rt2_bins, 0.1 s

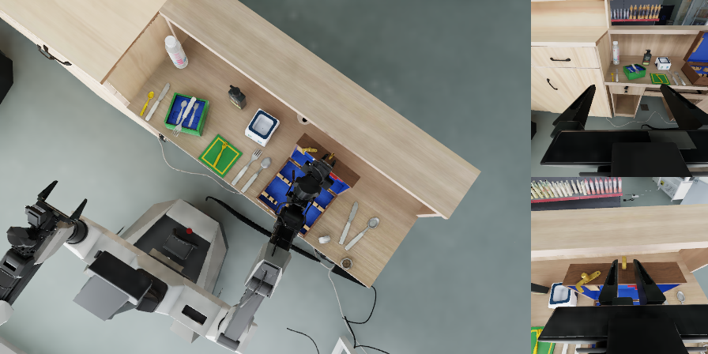R 625 -312 301, 93 -14 -33, -15 -99 0, 24. L 126 327 284, 100 0 -9, 0 -100 -1, 105. Camera 355 -239 1499, 10 6 -99, 51 -86 0

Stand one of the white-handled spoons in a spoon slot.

0 128 128 128 128 128 128 197 128 128 128 128 128 128 0
